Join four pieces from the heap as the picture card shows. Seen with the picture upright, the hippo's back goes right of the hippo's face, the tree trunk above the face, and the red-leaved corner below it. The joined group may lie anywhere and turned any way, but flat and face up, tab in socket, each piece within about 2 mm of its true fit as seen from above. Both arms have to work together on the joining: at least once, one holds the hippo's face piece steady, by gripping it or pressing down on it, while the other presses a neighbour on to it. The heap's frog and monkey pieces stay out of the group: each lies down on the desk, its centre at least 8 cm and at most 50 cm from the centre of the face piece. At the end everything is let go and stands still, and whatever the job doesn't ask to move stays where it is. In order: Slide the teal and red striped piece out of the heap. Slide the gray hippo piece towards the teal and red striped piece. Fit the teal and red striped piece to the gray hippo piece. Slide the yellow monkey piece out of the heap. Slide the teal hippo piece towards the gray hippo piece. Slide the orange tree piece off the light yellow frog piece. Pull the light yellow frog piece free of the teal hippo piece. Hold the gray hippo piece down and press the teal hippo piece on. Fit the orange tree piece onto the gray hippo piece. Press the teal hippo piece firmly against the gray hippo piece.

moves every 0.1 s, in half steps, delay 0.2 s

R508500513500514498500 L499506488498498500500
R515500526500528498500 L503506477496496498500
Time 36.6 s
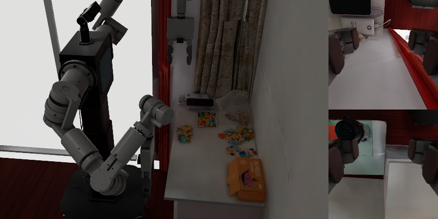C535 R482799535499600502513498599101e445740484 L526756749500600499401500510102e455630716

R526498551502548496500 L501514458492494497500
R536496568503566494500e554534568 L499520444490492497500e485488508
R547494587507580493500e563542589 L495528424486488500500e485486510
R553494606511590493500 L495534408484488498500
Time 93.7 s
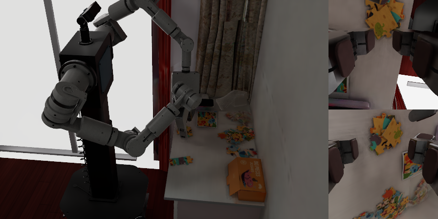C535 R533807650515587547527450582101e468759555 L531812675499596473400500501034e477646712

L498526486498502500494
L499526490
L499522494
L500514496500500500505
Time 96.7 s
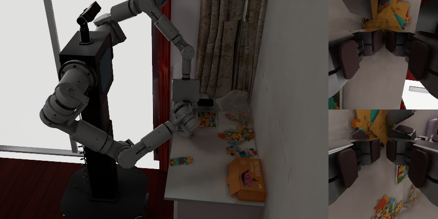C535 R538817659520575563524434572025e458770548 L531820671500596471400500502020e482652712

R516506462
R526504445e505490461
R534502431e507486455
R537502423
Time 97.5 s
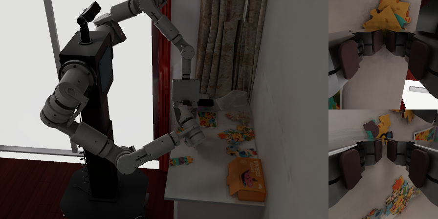C535 R547818639519575563523434572024e459767536 L531820671500596471400500502020e482652712

R526500447
R518500464
R508500483
R503500496
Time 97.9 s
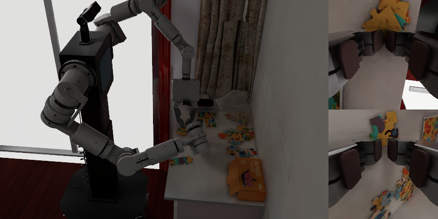C535 R553818626520575563524434571025e461764531 L531820671500596471400500502020e482652712

hold
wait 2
R500496504
R503492508
R503486508
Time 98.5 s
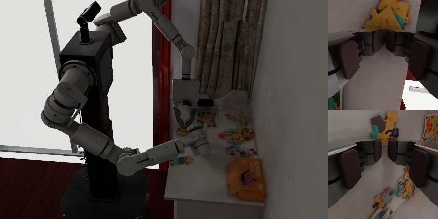C535 R554818625520575563524434572025e461764531 L531820671500596471400500502020e482652712

R503482508
R491482511498506502505
R482482514496510502500
R463484529494518503515
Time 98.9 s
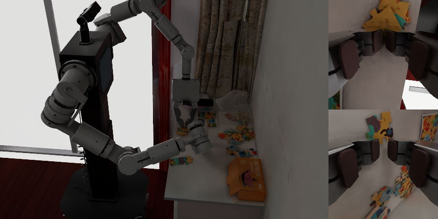C535 R554815626520576562525435571029e462763531 L531820671500596471400500502020e482652712

R450488540493526505519
R428488555493534505524
R417484564491542505520
R410482573492544503526
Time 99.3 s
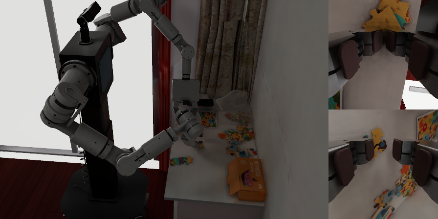C535 R546813632527579554540439569052e459766534 L531820671500596471400500502020e482652712

R410480575494544501519
R421484566496536498520
R434484558498530498513e519480560
R452490540500522498509e530468529
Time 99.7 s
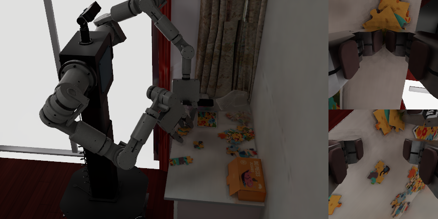C535 R528810645541583538563445554089e458770547 L531820671500596471400500502020e482652712

R475492523498512496500
R489496509
R495498507e508492499
Re507494491
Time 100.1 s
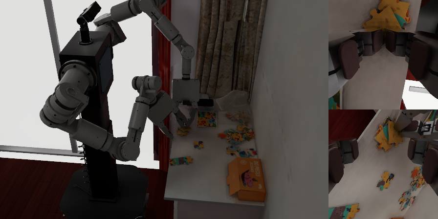C535 R520808652546583530570445545101e461767556 L531820671500596471400500502020e482652712

hold
hold
hold
L500496500
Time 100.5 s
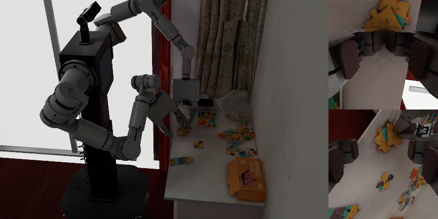C535 R520808652547583530570445545101e462766556 L531820671500596471400500502020e482652712

L500490500
L500484500
L500480502
L502482504
L505486505
L506504503
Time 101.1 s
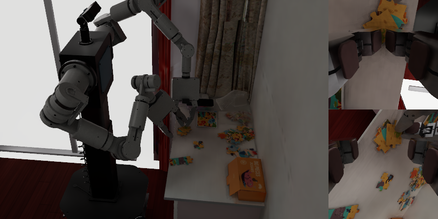C535 R520808652547583530570445545101e462766556 L531818671499596471400500502019e481651712

L508518499
L504520498
L502518498
L500514498
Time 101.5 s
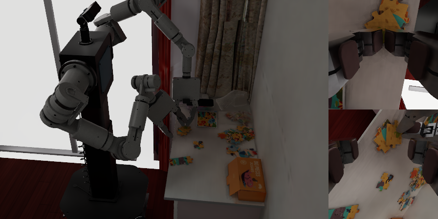C535 R520808652547583530570445545101e462766556 L532819671499596471400500502019e481651712

L498510498
L500506498
L500508500
L500508498
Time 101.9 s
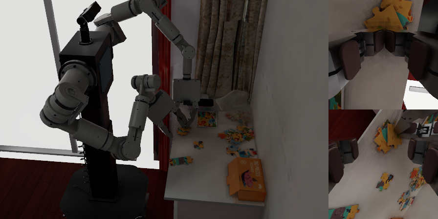C535 R520808652547583530570445545101e462766556 L532821671499596471400500501019e482653712

L500510498
L500500500
L500500500500500500500
L492492501
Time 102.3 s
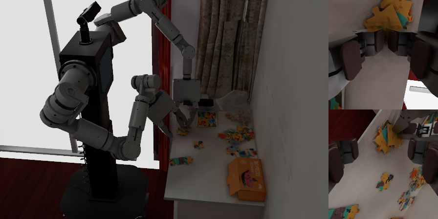C535 R520808652547583530570445545101e462766556 L532820671499596471400500502022e482653712

L496490502
L500496500
hold
hold
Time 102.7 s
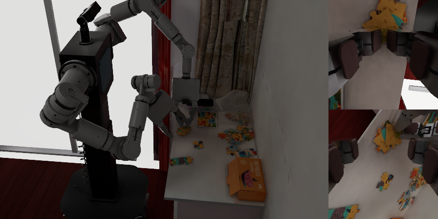C535 R520808652547583530570445545101e462766556 L531819671499596471400499503022e481651712

hold
hold
hold
hold
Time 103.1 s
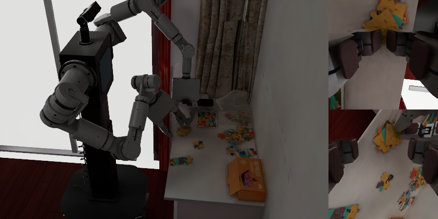C535 R520808652547583530570445545101e462766556 L531819671499596471400499503020e481651712

hold
hold
hold
hold
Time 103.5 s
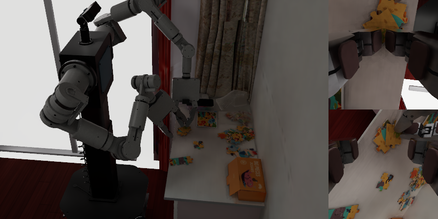C535 R520808652547583530570445545101e462766556 L531819671499596471400499503019e481651712

hold
hold
hold
hold
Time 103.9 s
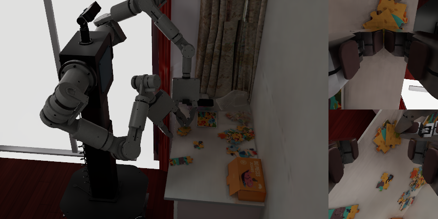C535 R520808652547583530570445545101e462766556 L531819671499596471400499503019e481651712

hold
hold
hold
hold
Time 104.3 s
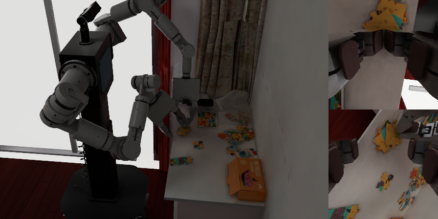C535 R520808652547583530570445545101e462766556 L531819671499596471400499503020e481651712

hold
hold
hold
hold
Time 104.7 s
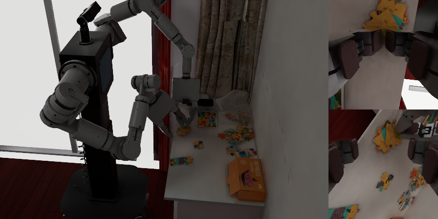C535 R520808652547583530570445545101e462766556 L531819671499596471400499503021e481651712

hold
hold
hold
hold
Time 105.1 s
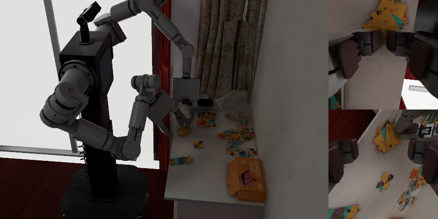C535 R520808652547583530570445545101e462766556 L531819671499596471400500503022e481651712

hold
hold
hold
hold
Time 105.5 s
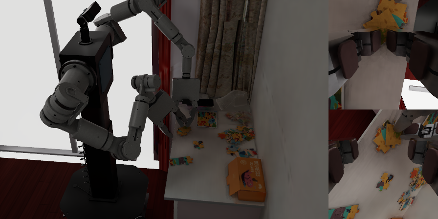C535 R520808652547583530570445545101e462766556 L531819671499596471400500503021e481651712

hold
hold
hold
hold
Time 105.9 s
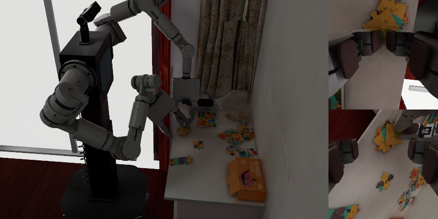C535 R520808652547583530570445545101e462766556 L531819671499596471400500503020e481651712

hold
hold
hold
hold
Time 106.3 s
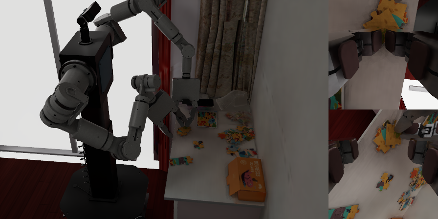C535 R520808652547583530570445545101e462766556 L531819671499596471400500503019e481651712

hold
hold
hold
hold
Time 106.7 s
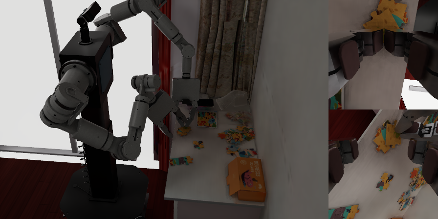C535 R520808652547583530570445545101e462766556 L531819671499596471400500503019e481651712

hold
hold
hold
hold
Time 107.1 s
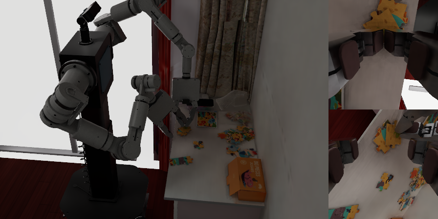C535 R520808652547583530570445545101e462766556 L531819671499596471400500503020e481651712

hold
hold
hold
hold
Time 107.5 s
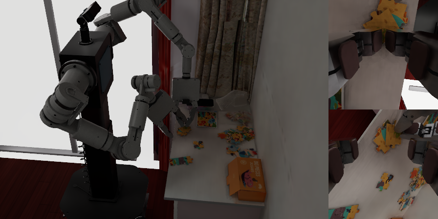C535 R520808652547583530570445545101e462766556 L531819671499596471400500503021e481651712

hold
hold
hold
hold
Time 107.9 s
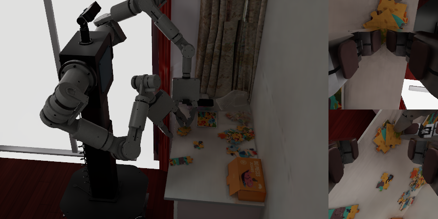C535 R520808652547583530570445545101e462766556 L531819671499596471400500503022e481651712

hold
hold
hold
hold
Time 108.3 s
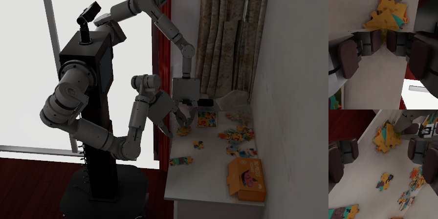C535 R520808652547583530570445545101e462766556 L531819671499596471400500503021e481651712

hold
hold
hold
hold
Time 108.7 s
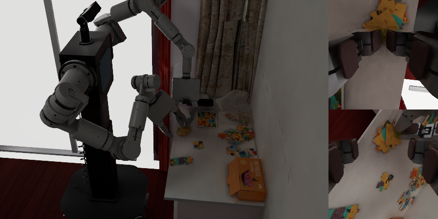C535 R520808652547583530570445545101e462766556 L531819671499596471400500503020e481651712

hold
hold
hold
hold
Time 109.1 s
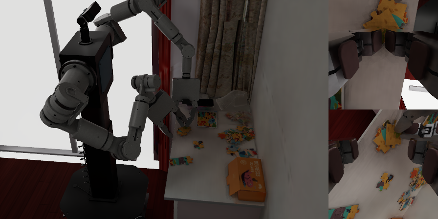C535 R520808652547583530570445545101e462766556 L531819671499596471400500503019e481651712

hold
hold
hold
hold
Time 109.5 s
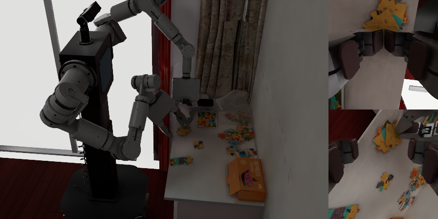C535 R520808652547583530570445545101e462766556 L531819671499596471400500503019e481651712

hold
hold
hold
hold
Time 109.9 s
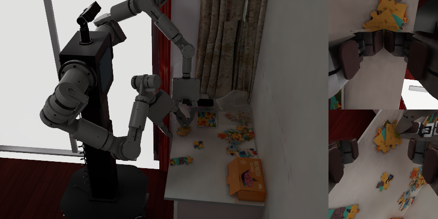C535 R520808652547583530570445545101e462766556 L531819671499596471400500503020e481651712

hold
hold
hold
hold
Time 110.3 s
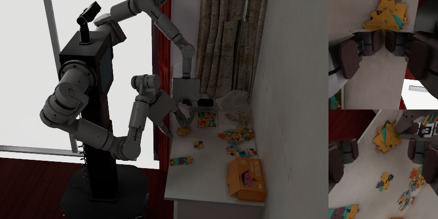C535 R520808652547583530570445545101e462766556 L531819671499596471400500503021e481651712

hold
hold
hold
hold
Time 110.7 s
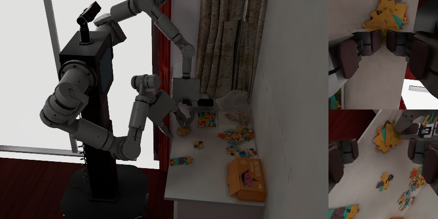C535 R520808652547583530570445545101e462766556 L531819671499596471400500503022e481651712

hold
hold
hold
R504500502500500500493
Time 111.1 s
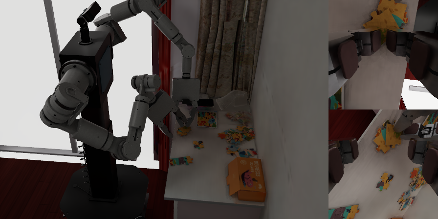C535 R520808652547583530570445545101e462766556 L531819671499596471400500503022e481651712

R506502503500500500493
R511506507500500500489e524472479
R513508508500500500483e531464474 L500502500
R523508503498500498478
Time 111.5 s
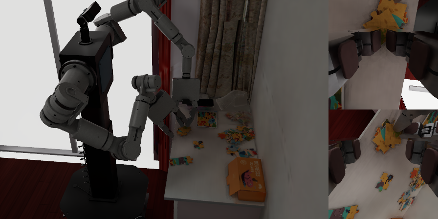C535 R520809653546583531570444544087e462765556 L531819671499596471400500503020e481651712

R521510510500500500485
R522512514500500500495
R524512513500500500479e515478494
R528516519e520476496
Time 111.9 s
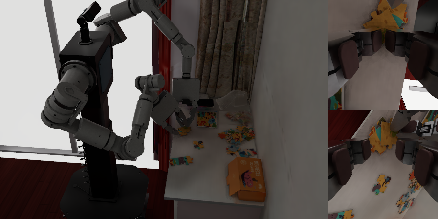C535 R524811655547583530570444544041e466760553 L531819671499596471400500503019e481651712

R538522518498500500489
R524524513500500500493
R509522507500500500507
R498522498
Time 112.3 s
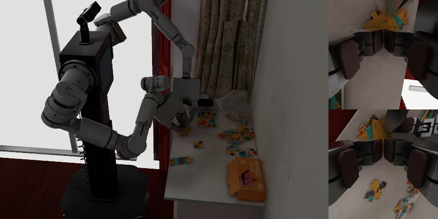C535 R530814659546583530570445544024e468757554 L531819671499596471400500503019e481651712

R491518495e502498484
R491512489500500500505e503496477
R492510481
R489506461
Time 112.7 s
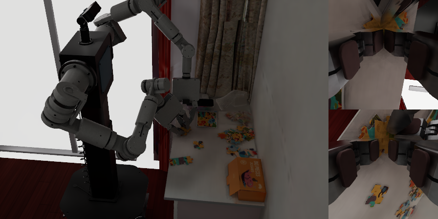C535 R530818659547583531570444545026e467758552 L531819671499596471400500503020e481651712

R487504443
R487504427
R484502419
R484502415
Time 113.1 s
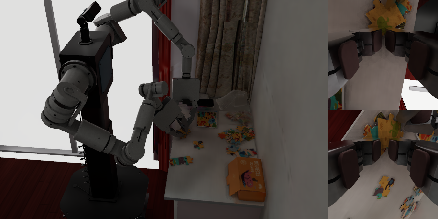C535 R528818651547583531570444544026e466760544 L531819671499596471400500503021e481651712

R484504417
R484504417
R484504415
R486502417
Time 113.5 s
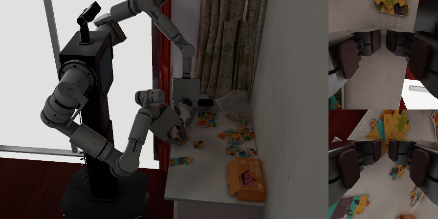C535 R524818634547583531570444545026e460762529 L531819671499596471400500503022e481651712

R485502421
R489502441e459514457
R493504459e467514474
R494502483
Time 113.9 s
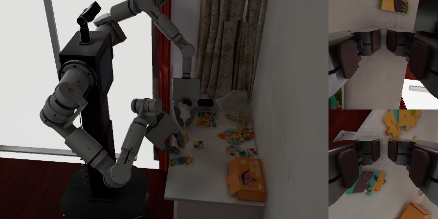C535 R521819618547583531570444545026e453763515 L531819671499596471400500503021e481651712

R497502494
hold
hold
hold
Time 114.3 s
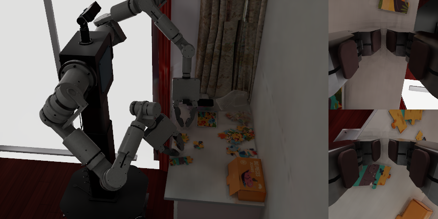C535 R520819615547583531570444544027e450765512 L531819671499596471400500503020e481651712

hold
hold
hold
hold
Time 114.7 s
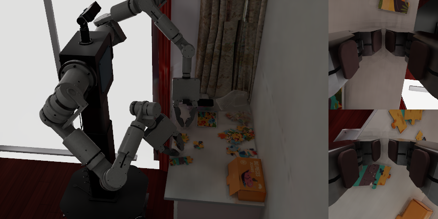C535 R520819615547583531570444544026e450765512 L531819671499596471400500503019e481651712

hold
hold
hold
hold
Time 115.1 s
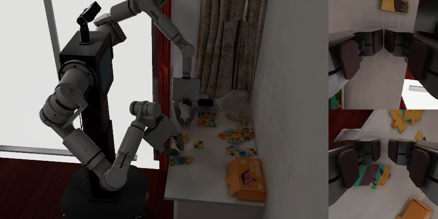C535 R520819615547583531570444544026e450765512 L531819671499596471400500503018e481651712

hold
hold
hold
hold
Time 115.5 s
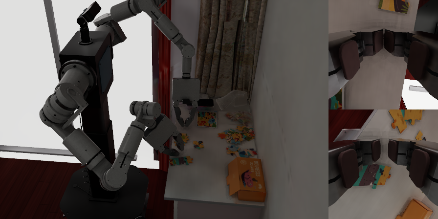C535 R520819615547583531570444544026e450765512 L531819671499596471400500503020e481651712

hold
hold
hold
hold
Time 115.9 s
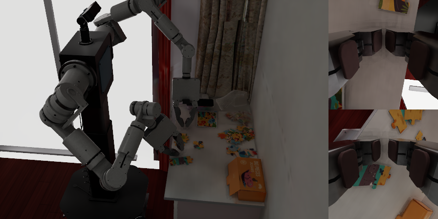C535 R520819615547583531570444544026e450765512 L531819671499596471400500503021e481651712

hold
hold
hold
hold
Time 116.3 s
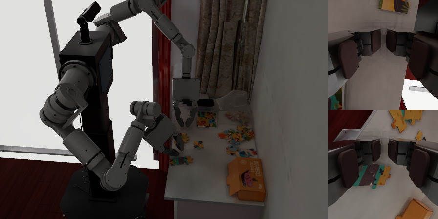C535 R520819615547583531570444544026e450765512 L531819671499596471400500503022e481651712

hold
hold
hold
hold
